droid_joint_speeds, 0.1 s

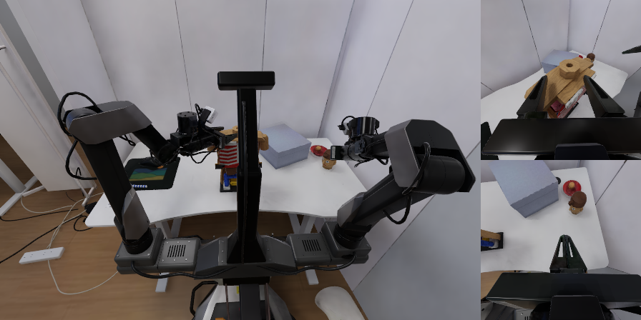R joints -11 60 -25 -2 4 -2, 247 -366 221, 76 -8 -64, -12 -99 -1, 0. L joints -48 88 -27 -57 5 4, 285 52 305, 72 -68 -15, -69 -72 0, 65. Camera -367 25 673, 79 -2 -61, -3 -100 0

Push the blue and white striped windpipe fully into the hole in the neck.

[0.00, 0.00, 0.00, 0.00, 0.00, 0.00, 1.00, 0.00, 0.01, -0.01, -0.01, 0.00, 0.00, 0.29]
